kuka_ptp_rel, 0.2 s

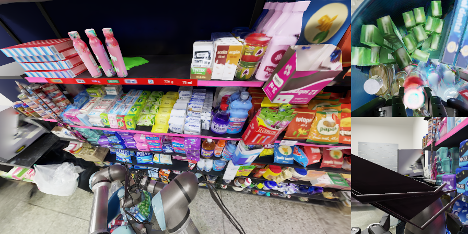R joints 136 -29 99 -250 -54 -180, 290 432 898, 14 99 0, 99 -14 0, 87. L joints 124 10 100 -200 -90 -45, 244 614 254, 0 0 -100, -98 19 0, 33. Camera 80 -16 1773, 69 16 -70, 15 -99 -8

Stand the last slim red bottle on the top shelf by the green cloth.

R: GRIP(87.4)
L: PTP_REL {A1 -0.03, A2 -1.07, A3 1.23, A4 -0.16, A5 0.00, A6 -0.03}
L: GRIP(0.2)
